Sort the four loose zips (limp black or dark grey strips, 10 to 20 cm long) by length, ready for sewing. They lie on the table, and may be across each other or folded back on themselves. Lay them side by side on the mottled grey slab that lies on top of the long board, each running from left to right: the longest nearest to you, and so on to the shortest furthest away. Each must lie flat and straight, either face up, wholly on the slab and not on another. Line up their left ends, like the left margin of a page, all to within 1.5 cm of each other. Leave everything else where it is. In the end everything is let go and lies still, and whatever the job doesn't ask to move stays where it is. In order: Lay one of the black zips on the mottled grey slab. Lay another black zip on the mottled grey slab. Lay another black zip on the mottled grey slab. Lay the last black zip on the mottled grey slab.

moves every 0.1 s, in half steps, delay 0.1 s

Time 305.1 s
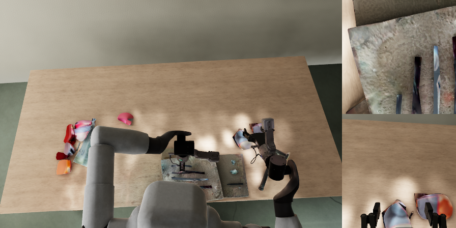C563 R596778369493555583600498509071e607758237 L513810335501600498497498400022e444704328

L437428499502500501536
L430434495502500499528e438420478
L441452496502500499527e458426476
L457466502502500501514
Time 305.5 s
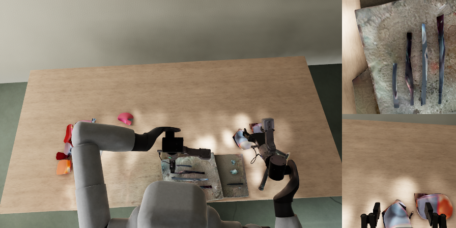C563 R596778369493555583600498509071e607758237 L501797334501600499497499400060e435691325

L479484500500500500508
L494494500e499486496
Le506490498
hold
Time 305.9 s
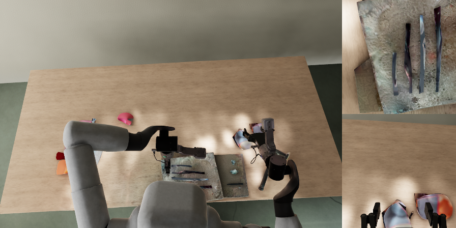C563 R596778369493555583600498509071e607758237 L497794334501600499497499400070e431685323

hold
hold
hold
hold
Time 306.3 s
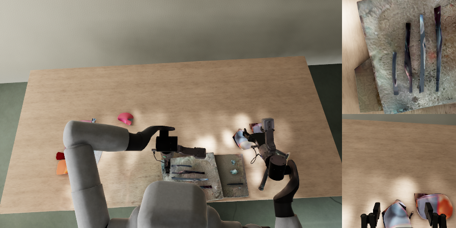C563 R596778369493555583600498509071e607758237 L497794334501600500497500400070e432684323

hold
hold
hold
hold
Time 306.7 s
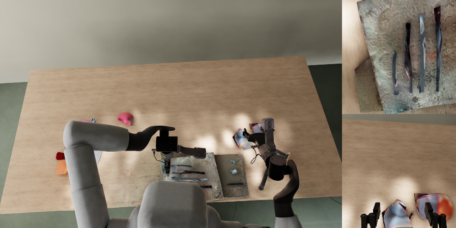C563 R596778369493555583600498509071e607758237 L497794334501600500497500400070e432684323

hold
hold
hold
hold
